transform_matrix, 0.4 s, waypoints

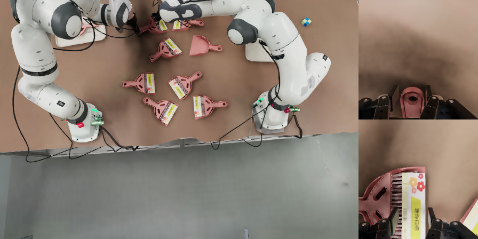R 564 65 32, 10 21 -97, 37 -91 -16, 51. L 514 219 18, 5 -13 -99, 93 37 0, 48. Camera -315 8 1161, 22 -1 -98, -7 -100 -1
right matrix: 0.923 0.371 0.100 0.564 0.345 -0.915 0.210 0.065 0.170 -0.159 -0.973 0.032; gripper: 0.051
left matrix: -0.370 0.927 0.055 0.514 0.919 0.374 -0.127 0.219 -0.138 0.004 -0.990 0.018; gripper: 0.048

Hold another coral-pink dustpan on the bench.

right matrix: 0.923 0.371 0.101 0.564 0.345 -0.915 0.208 0.065 0.170 -0.157 -0.973 0.032
left matrix: -0.363 0.931 0.048 0.516 0.921 0.366 -0.136 0.217 -0.145 -0.005 -0.989 0.017
